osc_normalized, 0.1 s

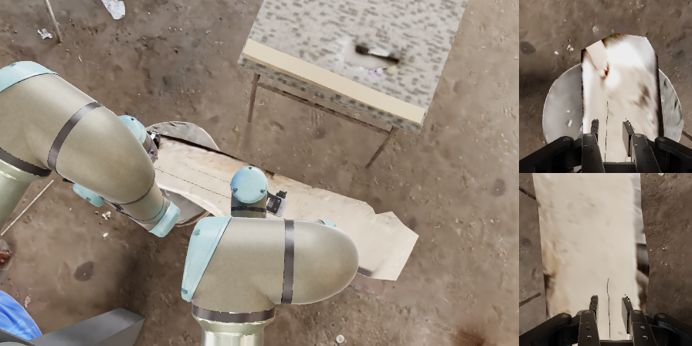R 489 35 475, -2 0 -100, -100 1 2, 29. L 489 313 476, -2 0 -100, 100 4 -2, 30. Camera 362 -41 1922, 14 6 -99, 37 -93 0

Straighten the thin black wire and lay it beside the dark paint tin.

[-0.005, -0.001, -0.033, -0.001, 0.003, -0.007, 0.31, 0.004, -0.001, -0.032, 0.000, 0.004, 0.007, 0.32]
